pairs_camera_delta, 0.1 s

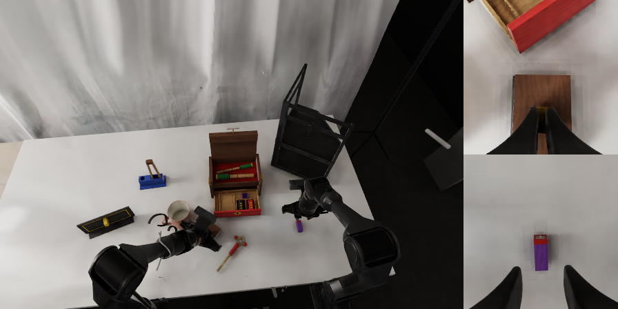R 255 221 1029, 2 57 82, 100 -7 3, 36. L -86 284 1040, 30 14 95, 82 46 -33, 9. Camera 1057, -1 -57 -82

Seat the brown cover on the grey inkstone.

R: position x=+0 y=+0 z=+0 rotation rx=-0.1 ry=+0.0 rz=+0.0 grip=+1 | L: position x=+0 y=+1 z=+0 rotation rx=+0.0 ry=-0.1 rz=+0.0 grip=+40
